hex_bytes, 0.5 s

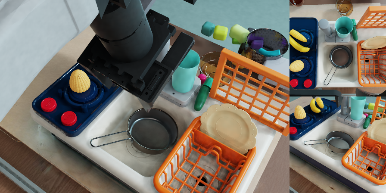R -24 371 273, 20 93 30, 81 1 -58, 68. Camera 552, 0 81 59, 100 0 0

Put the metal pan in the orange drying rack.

7F77FF8117F67FC81213B
